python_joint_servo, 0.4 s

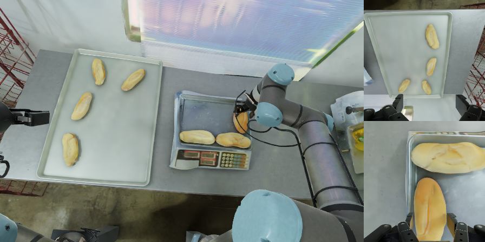R joints 75 -75 100 -116 -90 -16, 581 -328 153, 0 0 -100, -2 100 0, 61. L joints 71 -127 112 -103 -81 -16, 376 362 432, 49 0 -87, 1 100 1, 88. Camera 165 26 972, 40 -9 -91, 6 -99 13
right.servo_j([1.302, -1.302, 1.748, -2.017, -1.573, -0.287])
right.gripper.move(0.061)
left.servo_j([1.245, -2.209, 1.954, -1.802, -1.414, -0.271])
left.gripper.move(0.088)

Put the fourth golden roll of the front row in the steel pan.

right.servo_j([1.263, -1.484, 1.696, -1.785, -1.571, -0.326])
